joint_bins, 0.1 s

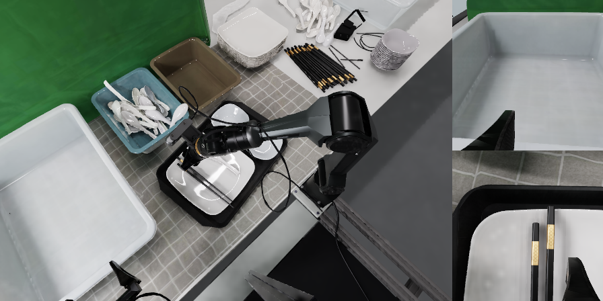R joints 43 98 -62 -25 35 50, 327 -62 103, 47 11 -88, 20 -98 -1, 30. L joints 3 1 -3 -3 16 5, 184 305 193, 98 4 -18, 3 -100 -2, 98. Camera 34 60 774, 31 -28 -91, -66 -75 0

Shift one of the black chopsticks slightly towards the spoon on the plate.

123 110 141 136 130 115 111 128 128 128 128 128 128 255
